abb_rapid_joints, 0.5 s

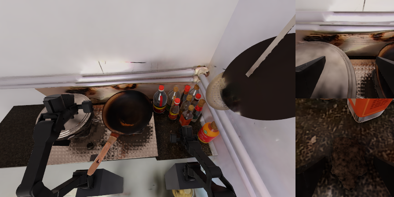R joints 0 62 16 -12 4 6, 240 -320 18, 55 -6 -84, -12 -99 0, 82. L joints -1 68 81 -42 -1 0, 357 307 357, 87 0 -49, 0 -100 0, 86. Camera -60 -62 885, 62 -3 -79, -6 -100 -2
T_ROB_R: MoveAbsJ [0.2,61.7,16.4,-11.6,3.6,5.8], vmax, fine, tool0;
T_ROB_R: g_MoveTo 81.9;
T_ROB_L: MoveAbsJ [-0.7,68.1,80.6,-41.8,-0.7,-0.2], vmax, fine, tool0;
T_ROB_L: g_MoveTo 86.0;

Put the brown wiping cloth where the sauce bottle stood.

T_ROB_R: MoveAbsJ [0.4,62.6,16.3,-11.0,4.1,6.4], vmax, fine, tool0;
T_ROB_R: g_MoveTo 66.8;
